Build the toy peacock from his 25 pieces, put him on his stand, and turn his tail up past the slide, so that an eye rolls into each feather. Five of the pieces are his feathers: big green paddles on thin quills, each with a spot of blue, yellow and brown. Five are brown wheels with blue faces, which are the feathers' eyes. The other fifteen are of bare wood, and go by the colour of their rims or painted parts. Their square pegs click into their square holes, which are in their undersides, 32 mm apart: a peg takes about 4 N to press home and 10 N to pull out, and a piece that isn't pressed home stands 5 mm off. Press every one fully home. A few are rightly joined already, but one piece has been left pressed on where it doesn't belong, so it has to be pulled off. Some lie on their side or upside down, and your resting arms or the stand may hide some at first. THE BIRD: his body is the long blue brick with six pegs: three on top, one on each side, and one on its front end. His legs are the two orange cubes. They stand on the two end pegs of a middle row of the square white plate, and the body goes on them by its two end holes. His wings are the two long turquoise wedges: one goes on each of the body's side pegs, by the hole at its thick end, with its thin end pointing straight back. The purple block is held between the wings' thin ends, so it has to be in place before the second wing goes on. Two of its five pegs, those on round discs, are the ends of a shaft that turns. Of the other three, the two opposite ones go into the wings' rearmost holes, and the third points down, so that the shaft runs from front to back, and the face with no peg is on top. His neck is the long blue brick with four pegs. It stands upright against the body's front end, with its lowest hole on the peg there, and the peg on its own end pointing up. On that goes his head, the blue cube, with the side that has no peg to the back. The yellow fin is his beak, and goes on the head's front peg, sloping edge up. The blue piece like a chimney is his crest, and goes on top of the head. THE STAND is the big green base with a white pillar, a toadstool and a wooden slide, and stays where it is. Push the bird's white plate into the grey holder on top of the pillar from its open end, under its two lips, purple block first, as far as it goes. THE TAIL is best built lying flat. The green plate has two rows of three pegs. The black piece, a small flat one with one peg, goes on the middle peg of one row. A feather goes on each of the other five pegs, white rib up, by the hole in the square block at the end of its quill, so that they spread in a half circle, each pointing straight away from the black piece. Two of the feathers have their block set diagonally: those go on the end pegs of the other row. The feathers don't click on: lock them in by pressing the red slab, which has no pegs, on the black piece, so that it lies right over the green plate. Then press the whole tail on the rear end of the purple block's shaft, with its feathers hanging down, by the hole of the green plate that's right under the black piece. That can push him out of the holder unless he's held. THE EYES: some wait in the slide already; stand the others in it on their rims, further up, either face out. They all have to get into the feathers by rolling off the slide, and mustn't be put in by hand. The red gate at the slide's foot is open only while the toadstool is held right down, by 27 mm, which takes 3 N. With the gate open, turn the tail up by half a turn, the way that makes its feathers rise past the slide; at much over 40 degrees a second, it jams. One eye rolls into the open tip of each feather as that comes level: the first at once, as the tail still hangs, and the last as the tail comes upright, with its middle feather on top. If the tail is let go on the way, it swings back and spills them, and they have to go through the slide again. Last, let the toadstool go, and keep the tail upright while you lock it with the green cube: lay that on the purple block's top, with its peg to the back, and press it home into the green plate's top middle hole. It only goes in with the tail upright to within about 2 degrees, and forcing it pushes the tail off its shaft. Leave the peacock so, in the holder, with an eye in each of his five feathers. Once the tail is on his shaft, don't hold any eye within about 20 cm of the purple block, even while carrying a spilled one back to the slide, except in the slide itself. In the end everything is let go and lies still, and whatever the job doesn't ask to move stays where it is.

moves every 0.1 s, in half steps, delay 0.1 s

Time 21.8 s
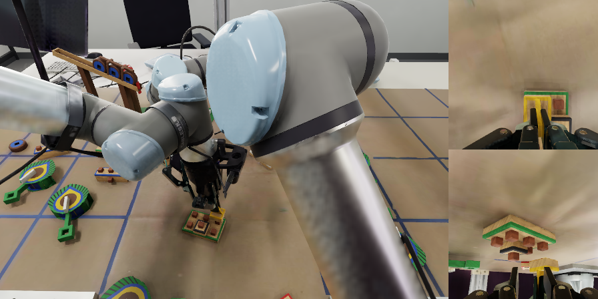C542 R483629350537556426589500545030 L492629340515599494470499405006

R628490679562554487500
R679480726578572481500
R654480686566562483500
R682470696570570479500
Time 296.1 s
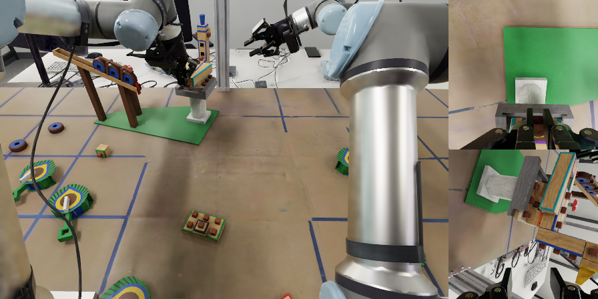C542 R517585482414549511450415484043 L465595437509595530404500528013

L496500486
L496500486
L496500488
L496500488
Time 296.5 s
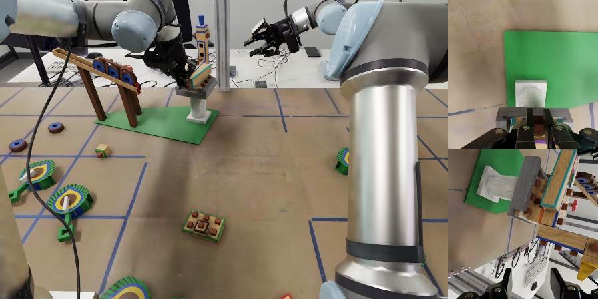C542 R517585482414549511450415484043 L465595435509595530404500528013

L496500488
L496500488
L496500490
L496500490
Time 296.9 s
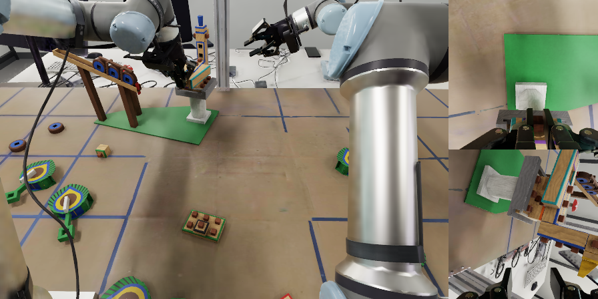C542 R517585482414549511450415484043 L465595434509595530404500528013

L496500492
L496500492
L496500492
L496500492
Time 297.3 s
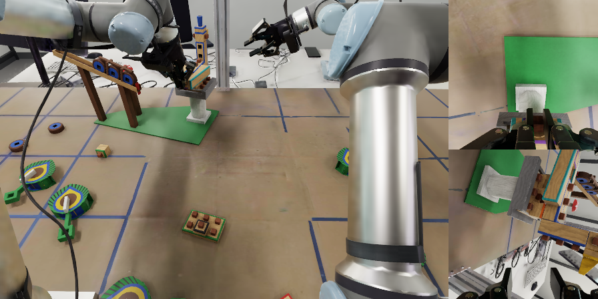C542 R517585482414549511450415484043 L464595433509595530404500528013

L498500494
L498500494
L498500494
L498500494
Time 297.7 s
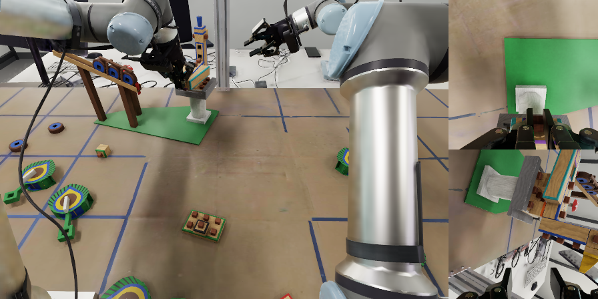C542 R517585482414549511450415484043 L464595432509595530404500528013

L498500494
L498500494
L498500494
L498500496
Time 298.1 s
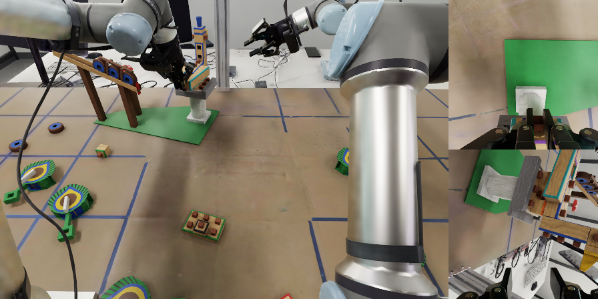C542 R517585482414549511450415484043 L464595432509595530404500528013

L498500496
hold
hold
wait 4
L500502500500500500521
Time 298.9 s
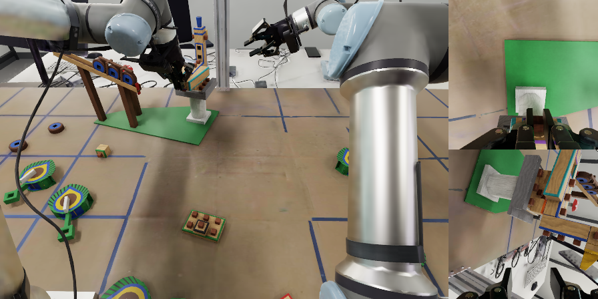C542 R517585482414549511450415484043 L463595431509595530404500528013

L500502500500500500521
L500500500500500500521
L500500500500500500521
L500500502500500500519
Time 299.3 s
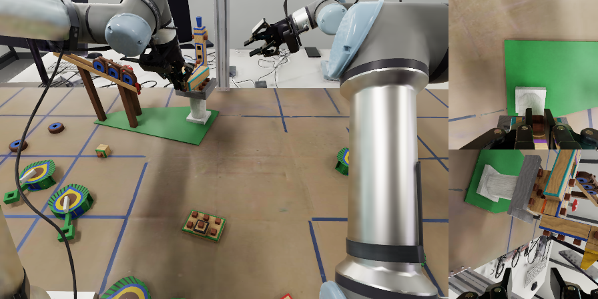C542 R517585482414549511450415484043 L463595431509595530404500528031

hold
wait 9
L500492496
L498484494
L498474490500500500540
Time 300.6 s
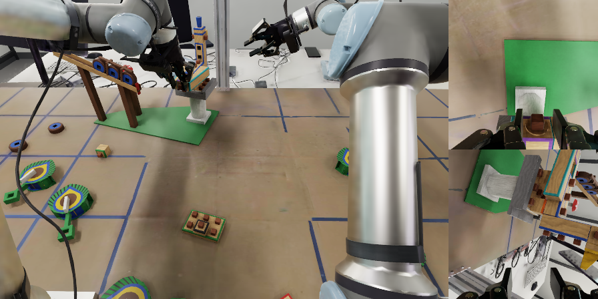C542 R517585482414549511450415484043 L463596431509595530404500528034

L498466490500500500540
L496460488500500500540
L496460488500500500540
L496460488502500500532
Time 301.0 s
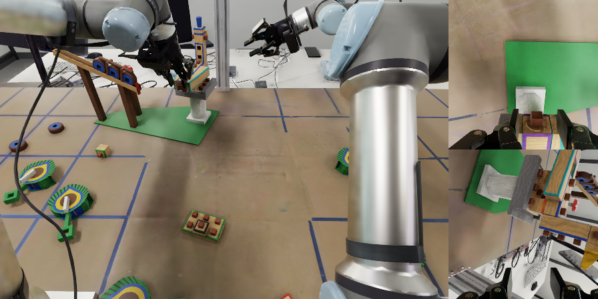C542 R517585482414549511450415484043 L463592430509595529404500528057

L496460488502500500517
L498468492
L498476494
L500484498
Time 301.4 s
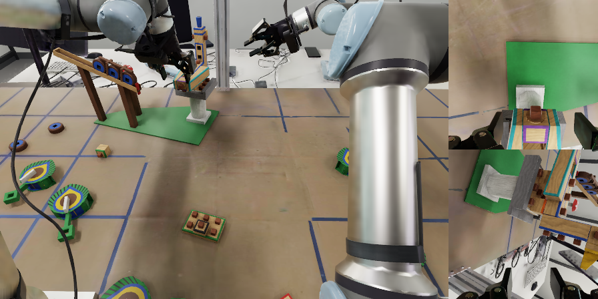C542 R517585482414549511450415484043 L463588429509595530404500528074

L500490498
L500492500
L500494500
L500494500
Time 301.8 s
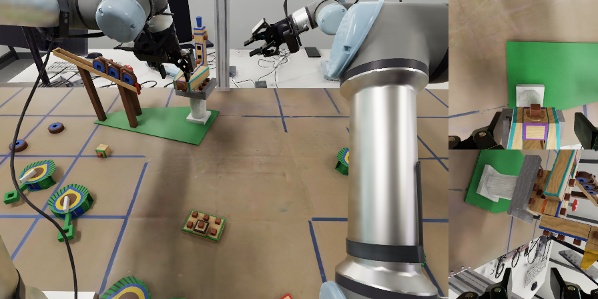C542 R517585482414549511450415484043 L463587428509595530404500528074

L500496500
hold
hold
hold
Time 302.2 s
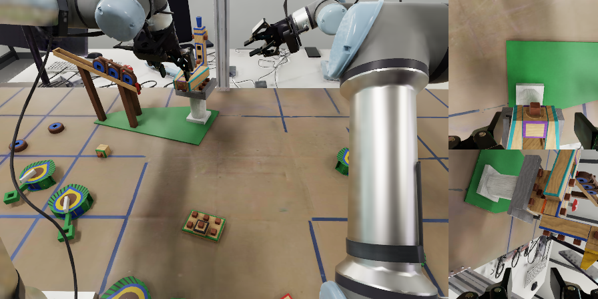C542 R517585482414549511450415484043 L462587429509595530404500528074

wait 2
L464514506500488496500
L370544517502456490500
L252582517504416480500
L270576515504422482500
L204596493506398476500
L276572486506422482500
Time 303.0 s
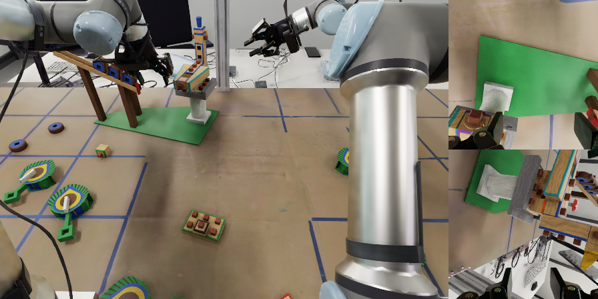C542 R517585482414549511450415484043 L438595431506594534400506499074

L252580465508412480500
L286568458508422482500
L340552464506442486500
L396534473504462490500
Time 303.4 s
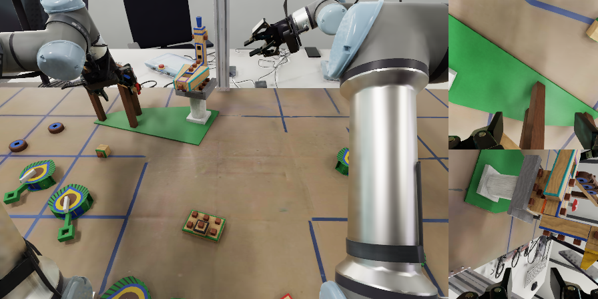C542 R517585482414549511450415484043 L410604427501593538407514466074

L444520483502478494500
L472510490500490498500
L486504496
L494502498
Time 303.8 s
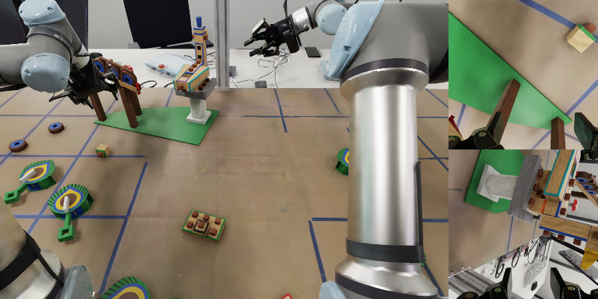C542 R517585482414549511450415484043 L403606425499592538411517458074

hold
hold
hold
L488508508502496502500
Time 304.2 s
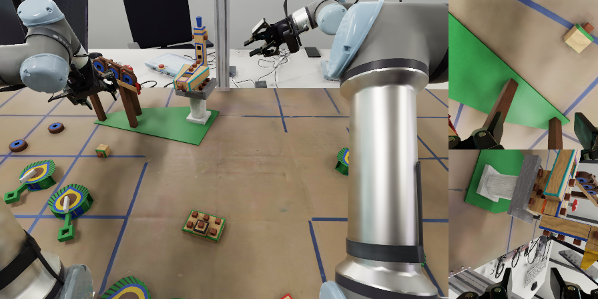C542 R517585482414549511450415484043 L402606426499592538411516457074

L448528531504486510500
L391558557508472522500
L329592582514454534500
L273616593518440544500
L311598574516450536500
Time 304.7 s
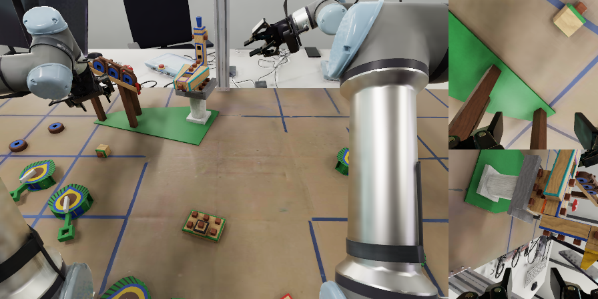C542 R517585482414549511450415484043 L388614433485590541416510447074

L291608562520442540500
L284612542522438542500
L278616524524434544500
L294608506524436542500
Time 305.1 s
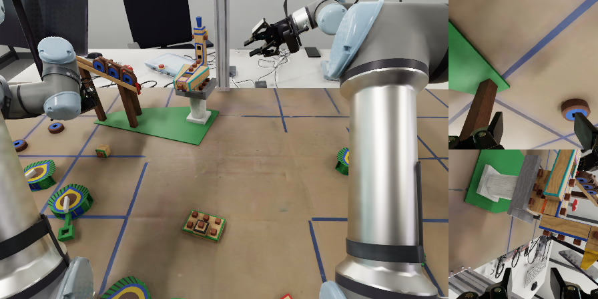C542 R517585482414549511450415484043 L359629440456580541433501425074

L338586496520450534500
L394558491514466522500
L438536493508480514500
L468520496504490506500
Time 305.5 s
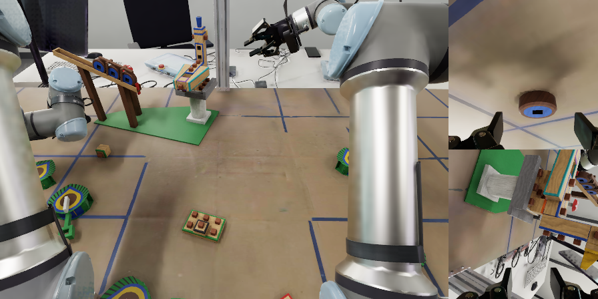C542 R517585482414549511450415484043 L344636440441572537446500416074

L486510498502494504500
L494506500
L498504502
hold
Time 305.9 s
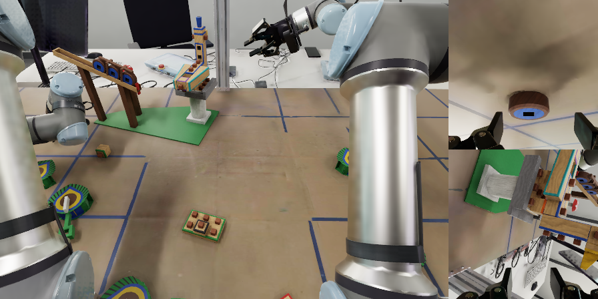C542 R517585482414549511450415484043 L341638439439571536449500414074

hold
hold
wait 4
L500502508500490500500
L498506516502480500500
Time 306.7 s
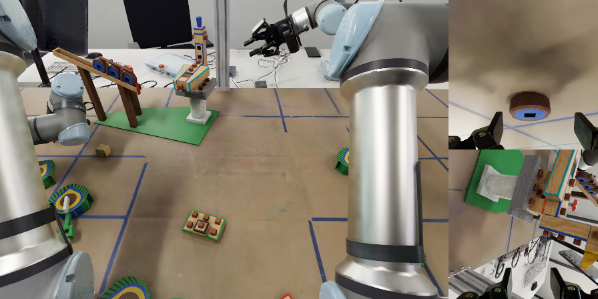C542 R517585482414549511450415484043 L342638440439571536449500414074

L494512520502474500500
L490518524502474502500
L486522520502480502500
L482524518500486502500
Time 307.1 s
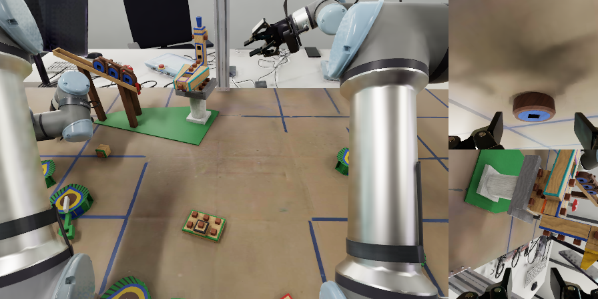C542 R517585482414549511450415484043 L341639442436570530458501409074

L484520512500492500500
L484518508
L486516506
L486514504
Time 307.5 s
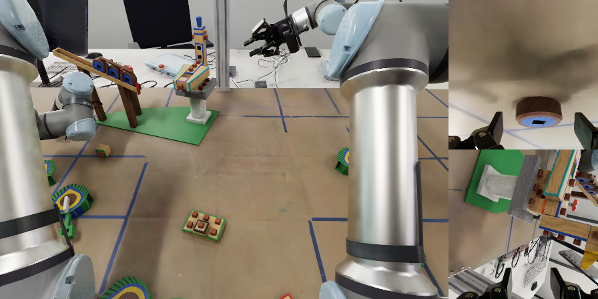C542 R517585482414549511450415484043 L339641444435570529461501408074

L488512504
L490508502500500500460
L492506502500500500460
L494504500500500500460
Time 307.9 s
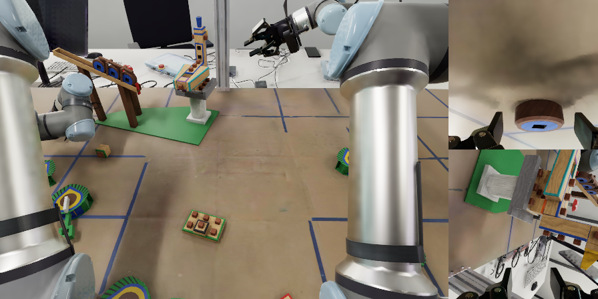C542 R517585482414549511450415484043 L338643444435570528461501408074

L496502500
L498502500500500500460
L498500500500500500460
L498500500500500500460
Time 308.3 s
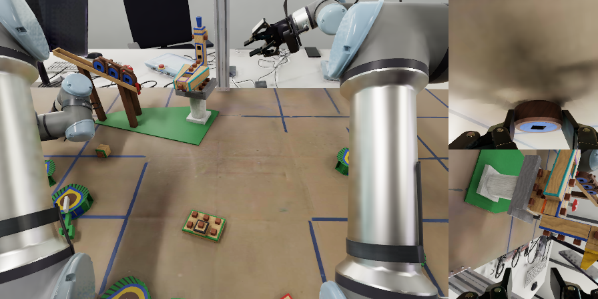C542 R517585482414549511450415484043 L338643444435570528461501408051

L498500500500500500460
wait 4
L500492500
L500482500
L500472500
L500464500
L502458500
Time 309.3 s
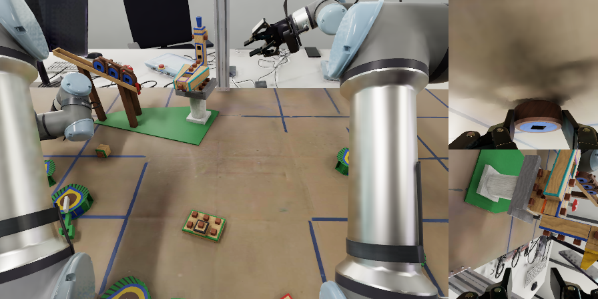C542 R517585482414549511450415484043 L338641444435570528461500408051

L502458500
L502466500
L502476500
L502484500
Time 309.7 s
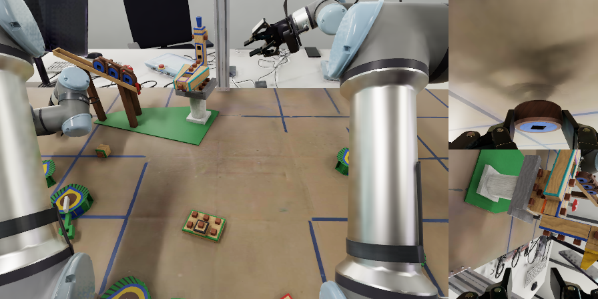C542 R517585482414549511450415484043 L338637444435570528461500408051

L502490500
L502492500
L502494500
hold
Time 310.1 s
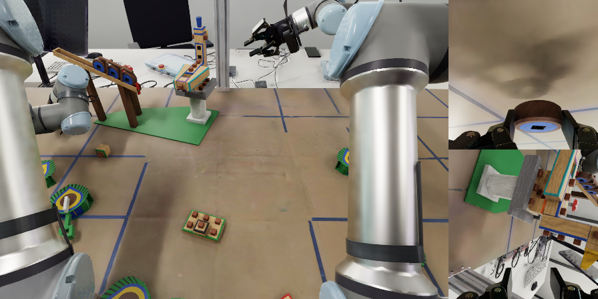C542 R517585482414549511450415484043 L338636444435570528461501408051

hold
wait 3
L500498500502498500490
L504486502508494496490
L510466506518490488490
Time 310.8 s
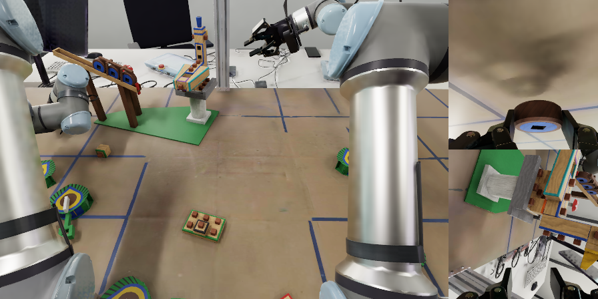C542 R517585482414549511450415484043 L338636444435570528461501408051

L518442510530484480490
L526418512540476470490
L534396512550470461490
L544376510557464451490
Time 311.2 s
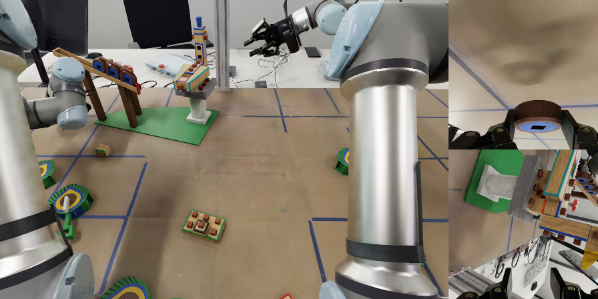C542 R517585482414549511450415484043 L340628446439572533469516406051

L552360507563460445490
L562348501567456437490
L568340495567454433490
L576338487565454429490
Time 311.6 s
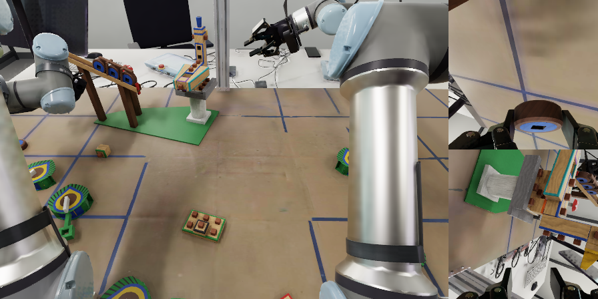C542 R517585482414549511450415484043 L347611446450575543492546412051

L580338481561454427490
L580344475557456429490
L580352471551458431490
L576366467545462435490
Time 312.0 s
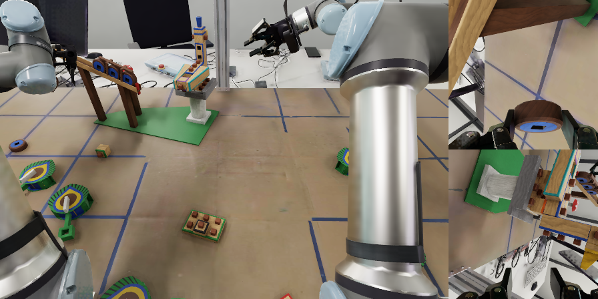C542 R517585482414549511450415484043 L356592444463575554524565428051

L568384469537468444490
L556406471529474452490
L542432478522482464490
L526458486514488476490
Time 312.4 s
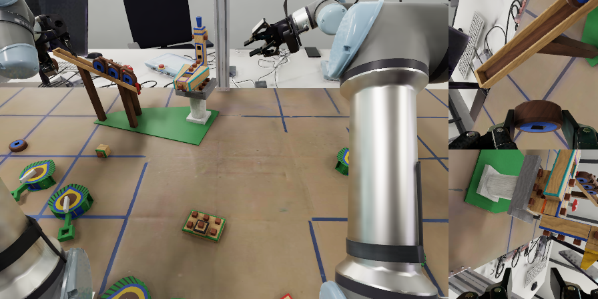C542 R517585482414549511450415484043 L365578440473574562549566443051

L516476492508494486490
L508488496504496494490
L502496498
hold
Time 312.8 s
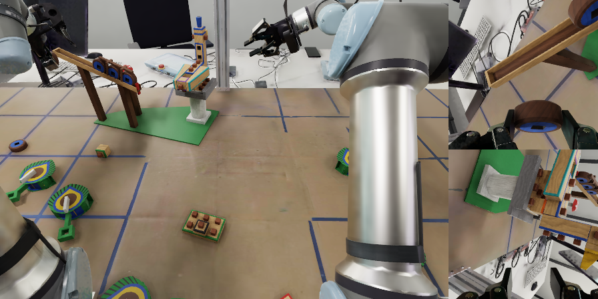C542 R517585482414549511450415484043 L366575440474573563553565446051

hold
hold
L504500506502500496490
L514498520508494484490
L530498542516488466490
